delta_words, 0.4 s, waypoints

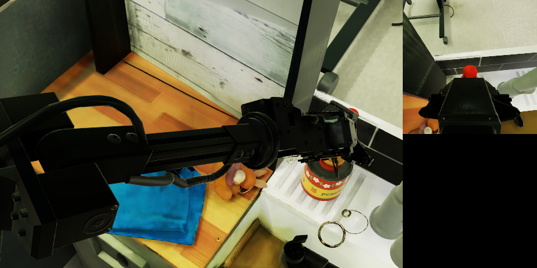R 172 507 363, 44 74 51, 76 0 -65, 26. Camera 620, 0 81 59, 100 0 0

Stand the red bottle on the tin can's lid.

R left 1 down 6 away 1 tipaway 0 close 25
